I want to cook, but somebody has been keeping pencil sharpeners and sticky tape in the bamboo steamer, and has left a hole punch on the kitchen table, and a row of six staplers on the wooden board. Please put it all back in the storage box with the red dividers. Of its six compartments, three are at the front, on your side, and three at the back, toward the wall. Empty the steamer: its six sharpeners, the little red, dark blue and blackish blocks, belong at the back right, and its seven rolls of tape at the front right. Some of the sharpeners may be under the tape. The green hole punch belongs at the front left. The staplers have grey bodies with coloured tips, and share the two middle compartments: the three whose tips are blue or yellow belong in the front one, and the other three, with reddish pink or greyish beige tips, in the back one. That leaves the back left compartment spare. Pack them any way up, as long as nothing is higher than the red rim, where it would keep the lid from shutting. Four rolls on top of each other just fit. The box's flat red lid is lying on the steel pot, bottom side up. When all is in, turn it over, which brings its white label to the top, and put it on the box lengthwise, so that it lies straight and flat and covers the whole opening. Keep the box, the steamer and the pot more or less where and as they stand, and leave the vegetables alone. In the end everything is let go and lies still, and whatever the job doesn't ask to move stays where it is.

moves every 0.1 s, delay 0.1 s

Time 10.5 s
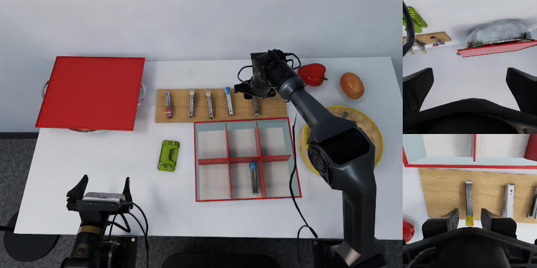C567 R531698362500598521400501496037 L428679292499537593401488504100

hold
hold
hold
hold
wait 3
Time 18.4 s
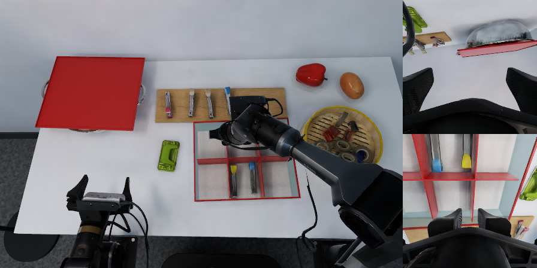C567 R510690328488596524401489493028 L428679292499537593401488504100

R502507577502497493506
R502507573502497493500
R504513560503497494505
R505519548504498496500
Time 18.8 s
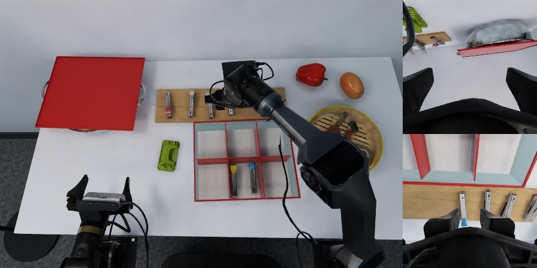C567 R508691357491595529401494490036 L428679292499537593401488504100

R506523529501498495500
R506524515498499495500
R505517506497499495500
R506511501498499496500
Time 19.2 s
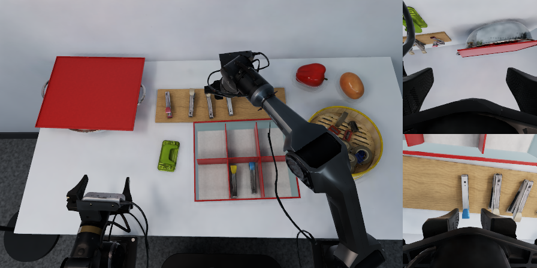C567 R508696364494595531401497488037 L428679292499537593401488504100

R506506500498499497500
R506505500
R506505500
R506505499
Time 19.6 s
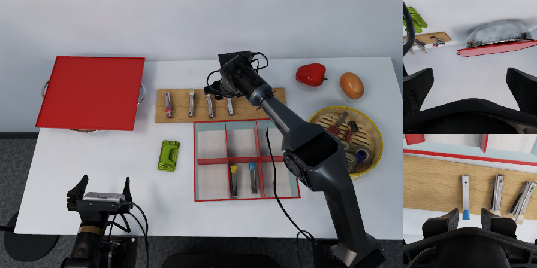C567 R508697364495595530401498488037 L428679292499537593401488504100

R505504500
R504503500
R503502500
hold
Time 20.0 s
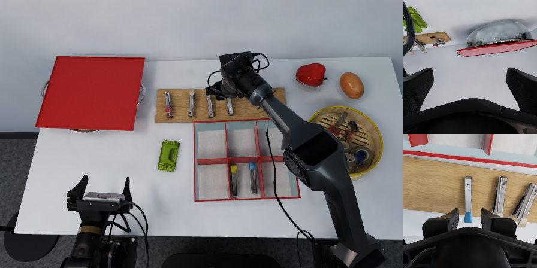C567 R509698364496596529401499487037 L428679292499537593401488504100

hold
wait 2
R500514500
R500527501498501500500
R500532501
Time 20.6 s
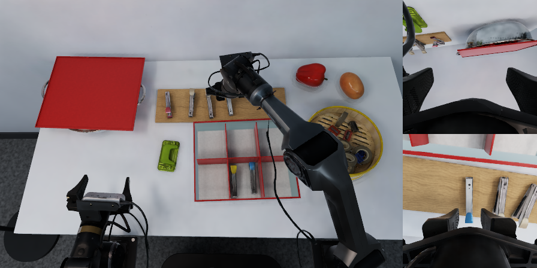C567 R510700364496596528401500487037 L428679292499537593401488504100

R500531501
R499521500
R498512501
R498505501
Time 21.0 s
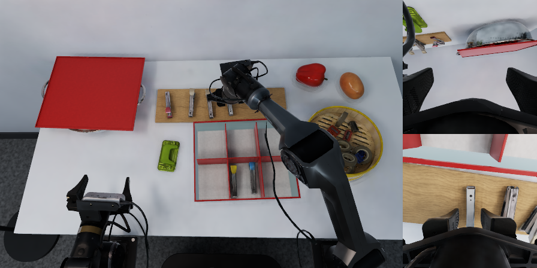C567 R510708364497596526401500487037 L428679292499537593401488504100

R499503500
R499503500501501501491
R499502500501501501491
R499500501501501501475
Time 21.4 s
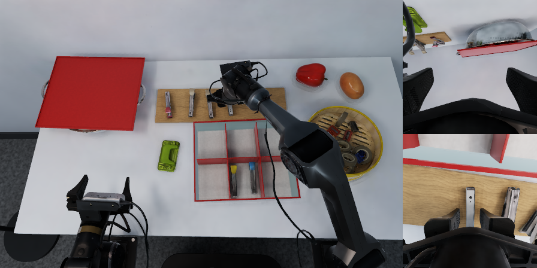C567 R510709364497596527401500487031 L428679292499537593401488504100

R499498500500500501480
R499498500500500501481
R499498500500500500488
R499498500500500500489
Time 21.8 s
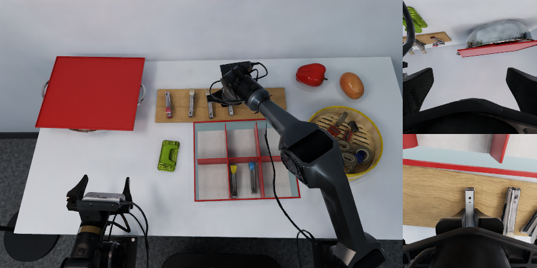C567 R510710364497596527401500488012 L428679292499537593401488504100

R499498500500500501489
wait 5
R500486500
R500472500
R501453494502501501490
